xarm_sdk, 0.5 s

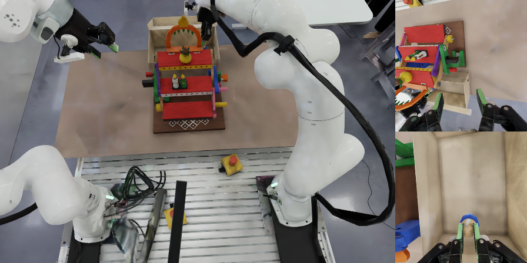R 656 -93 134, -10 26 -96, 99 1 -11, 21. L 382 238 369, 14 -34 -93, 1 94 -34, 59. Camera -193 -21 939, 43 -2 -90, -7 -100 -1
right.set_servo_cartesian([656.4, -92.9, 133.6, -173.7, -14.9, 88.9])
right.set_gripper_position(215)
left.set_servo_cartesian([382.1, 238.5, 369.1, -159.6, 7.9, -177.8])
left.set_gripper_position(609)

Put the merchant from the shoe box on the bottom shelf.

right.set_servo_cartesian([616.9, -129.6, 218.5, -173.3, -14.7, 81.3])
right.set_gripper_position(0)
left.set_servo_cartesian([382.0, 238.3, 369.1, -159.7, 7.9, -177.8])
left.set_gripper_position(606)
